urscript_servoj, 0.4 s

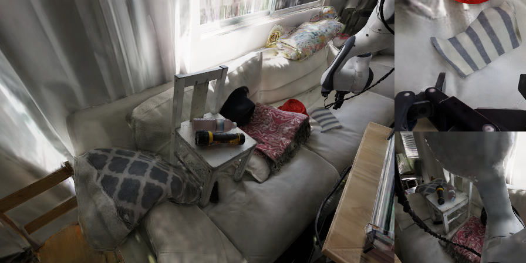R joints -45 66 -14 -98 21 180 94, 309 -605 237, 2 -35 -94, 26 -90 34, 84. Camera 253 614 892, 52 -54 -67, -74 -67 -4
servoj([-0.7871, 1.1569, -0.2420, -1.7052, 0.3724, 3.1462, 1.6410])
rq_move(1)

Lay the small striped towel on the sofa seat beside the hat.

servoj([-0.7638, 1.0869, -0.2489, -1.8177, 0.3790, 3.1626, 1.6323])
